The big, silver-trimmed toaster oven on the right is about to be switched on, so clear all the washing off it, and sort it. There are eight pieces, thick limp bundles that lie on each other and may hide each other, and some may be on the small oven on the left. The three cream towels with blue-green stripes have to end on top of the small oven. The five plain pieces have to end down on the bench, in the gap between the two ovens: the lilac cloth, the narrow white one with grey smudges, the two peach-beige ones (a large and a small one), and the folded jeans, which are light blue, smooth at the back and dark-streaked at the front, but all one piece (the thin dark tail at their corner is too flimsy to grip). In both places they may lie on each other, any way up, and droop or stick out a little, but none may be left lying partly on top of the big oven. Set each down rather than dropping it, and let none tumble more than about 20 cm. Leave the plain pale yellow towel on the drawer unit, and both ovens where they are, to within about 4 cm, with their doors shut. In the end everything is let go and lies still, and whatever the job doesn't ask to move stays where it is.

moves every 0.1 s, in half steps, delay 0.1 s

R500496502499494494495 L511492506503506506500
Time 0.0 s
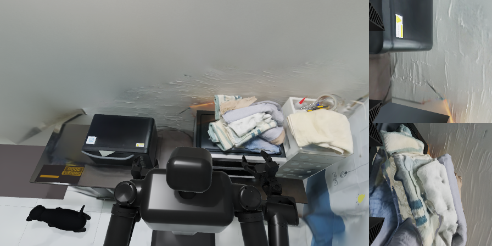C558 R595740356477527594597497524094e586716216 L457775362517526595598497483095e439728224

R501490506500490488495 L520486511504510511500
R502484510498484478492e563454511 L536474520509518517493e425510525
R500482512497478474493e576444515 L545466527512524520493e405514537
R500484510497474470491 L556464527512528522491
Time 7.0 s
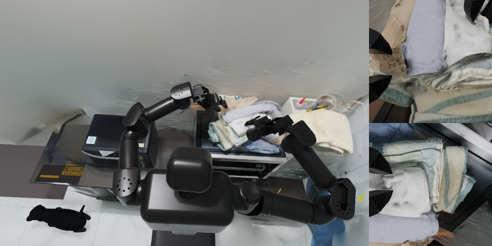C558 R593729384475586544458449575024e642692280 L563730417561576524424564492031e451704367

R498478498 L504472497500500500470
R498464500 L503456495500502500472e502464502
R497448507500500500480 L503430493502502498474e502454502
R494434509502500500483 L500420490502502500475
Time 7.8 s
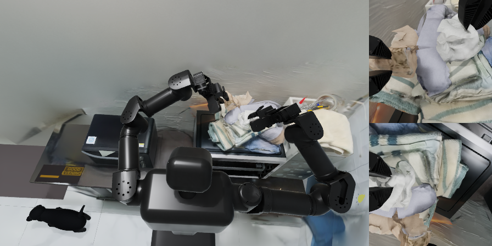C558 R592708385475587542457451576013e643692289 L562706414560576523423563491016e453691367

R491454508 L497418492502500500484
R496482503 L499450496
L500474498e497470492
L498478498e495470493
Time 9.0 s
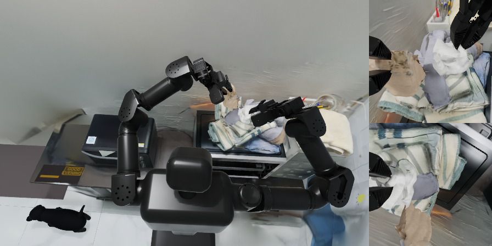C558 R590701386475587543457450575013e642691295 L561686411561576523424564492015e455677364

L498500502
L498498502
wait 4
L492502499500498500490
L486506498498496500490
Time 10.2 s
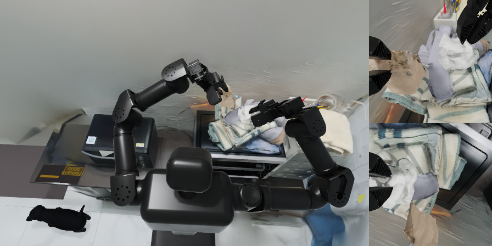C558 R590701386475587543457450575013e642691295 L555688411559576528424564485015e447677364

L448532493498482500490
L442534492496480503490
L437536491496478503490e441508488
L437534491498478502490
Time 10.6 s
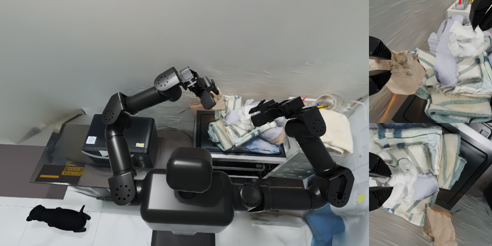C558 R590701386475587543457450575012e642691295 L544693411554577534427563473015e436679363

L437534489496478503490
L437532489496478501490
L435534491498476500490
L437536491498478502490
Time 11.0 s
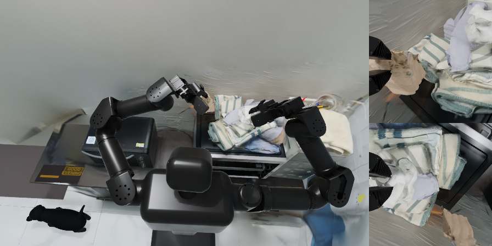C558 R590701386475587543457450575012e642691295 L530699409547578542433562459015e425681360

L439536490496478503490
L435536491496476501490
L437536491496478501490e465522486
L439540490496480503490e469524487
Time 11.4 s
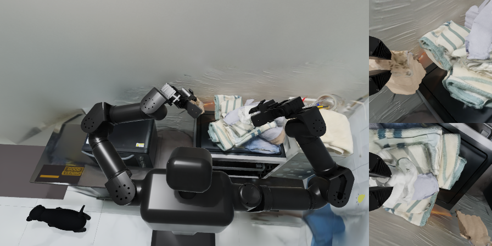C558 R590701386475587543457450575012e642691295 L517706408538579548441561447015e416683356

L443544490496480503490
L444544492496480503490
L452554492494482503490
L458562493494484501490
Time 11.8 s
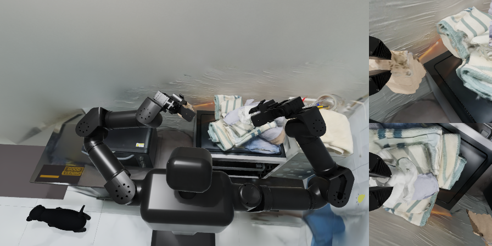C558 R590701386475587543457450575012e642691295 L503715407529581551450558436015e410687353

L462566491494486503490
L468570493494488503490
L479572494496492503490
L481574493494492503490
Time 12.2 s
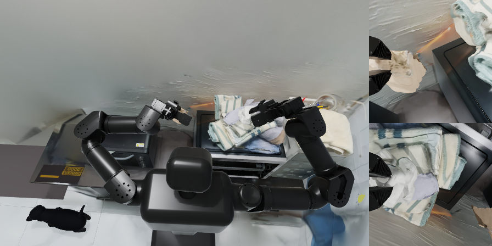C558 R590701386475587543457450575012e642691295 L497728406523583551455556430015e407691351

L489576494494496503490
L495578495494498503490
L497580492494498503490
L499578494494500503490
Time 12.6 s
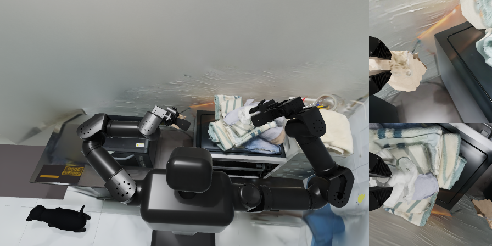C558 R590701386475587543457450575012e642691295 L495741406521584550456554428015e406696351

L501578494494500503490e505544503
L501576496494500503490e507544503
L501582492492498503490
L501580496494498503490
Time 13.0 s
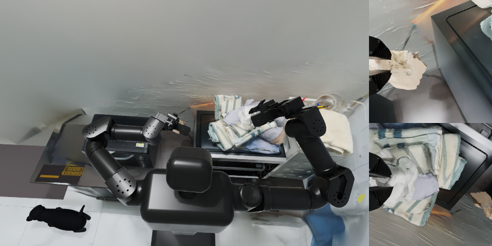C558 R590701386475587543457450575012e642691295 L495755405519586548455551426015e407704352

L501578494494500503490
L499578494494500503490
L499578494494500503490
L499578494494500503490
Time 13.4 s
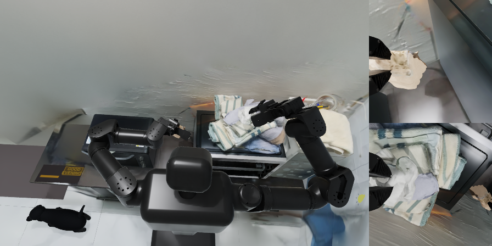C558 R590701386475587543457450575012e642691295 L495770405517587545455548425015e409710352

L501578494494498503490
L501578494494498503490
L501576494494500501490
L499576494494500503490
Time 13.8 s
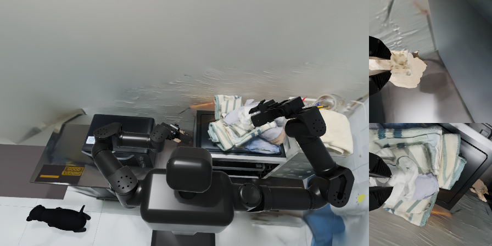C558 R590701386475587543457450575012e642691295 L495785405516589543455545423015e411717352

L499578494494498503490
L501578494494500503490e513544492
L493576485e505544485
L490576477
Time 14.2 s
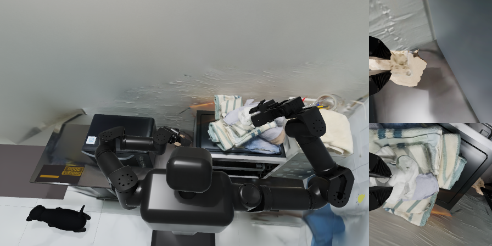C558 R590701386475587543457450575012e642691295 L495800404514590541454542422015e413724351

L490572475
L484570466
L481566461
L478564457
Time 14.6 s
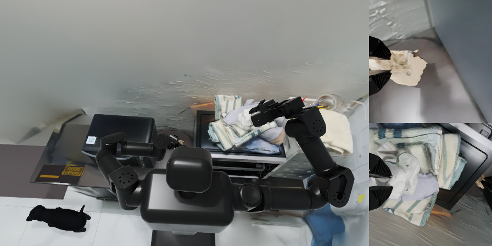C558 R590701386475587543457450575011e642691295 L493813400514590540454542422015e413730347

L476562456
L471560452
L473556452
L473554452491498504490
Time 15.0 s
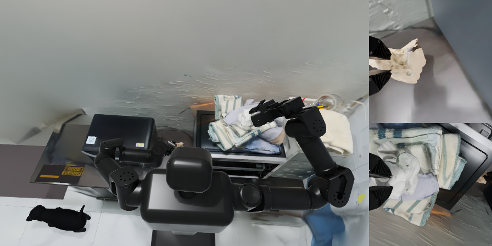C558 R590701386475587543457450575011e642691295 L490821395516589544455546424015e410735343

L473556448489498506490
L471558448491498506490
L473558452491500506490
L476556457489500504490
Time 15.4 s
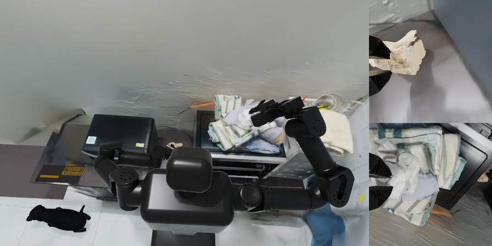C558 R590701386475587543457450575011e642691295 L488826390516589543455545423016e409737340

L480550465491500504490
L481544471492498503490
L484532478
L493518483
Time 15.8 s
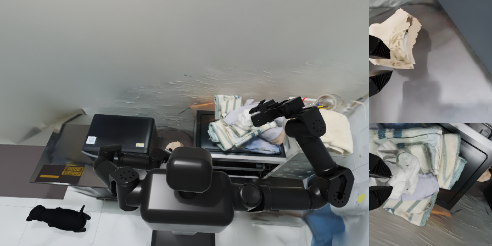C558 R590701386475587543457450575011e642691295 L485833385514591540454542421017e408738338

L491518483
L491516485
L494512489498500502539
L495508493498500502539
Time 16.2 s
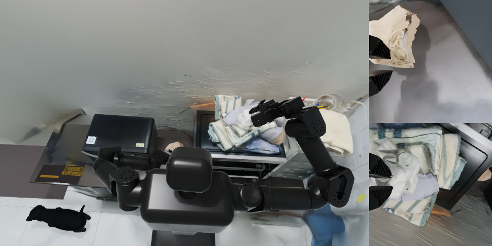C558 R590701386475587543457450575011e642691295 L484834384514591539454541421019e408739337

L497506494500500502533
L499502496500500500516e499508492
L501502496498500500505
hold
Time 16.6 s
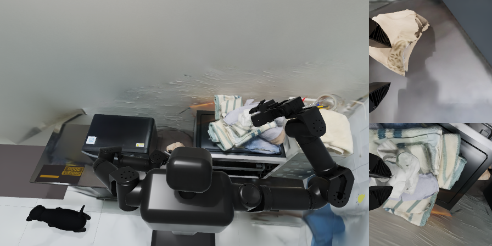C558 R590701386475587543457450575011e642691295 L483835383513591539454541421054e408740336

hold
hold
hold
hold
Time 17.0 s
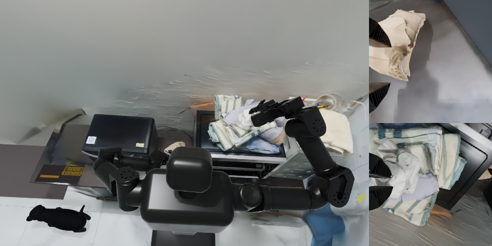C558 R590701386475587543457450575011e642691295 L483835383513591539454540421054e408740336

hold
hold
hold
hold
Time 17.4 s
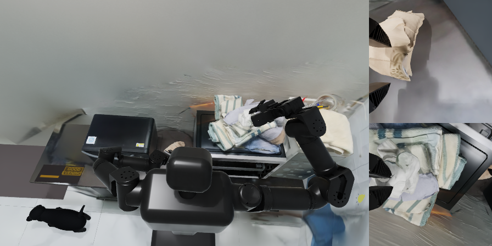C558 R590701386475587543457450575011e642691295 L483835383513591539454540421054e408740336

hold
hold
R492498501500498502490 L497480494
R486496502503498504490 L494458489
